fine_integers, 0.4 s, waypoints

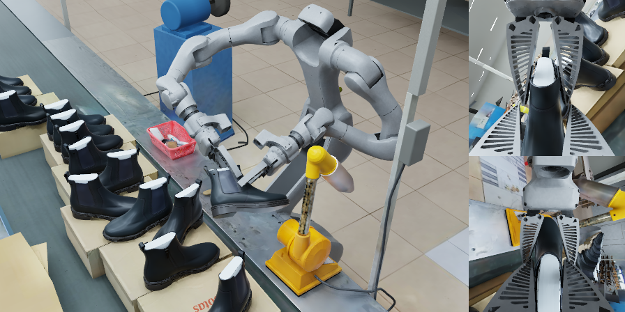R 484 206 320, -12 84 -53, 15 54 83, 54. L 488 238 298, 95 12 -28, -17 -55 -82, 89. Camera 1226 1317 1312, -46 -69 -56, -83 55 0
48405,20561,31958,-1019,-25978,-14206,5419,48845,23822,29834,-18850,9059,-13215,8897

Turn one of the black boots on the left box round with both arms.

48471,20544,31958,-1029,-25978,-14204,1392,49996,23708,29735,-18864,9085,-13261,2895
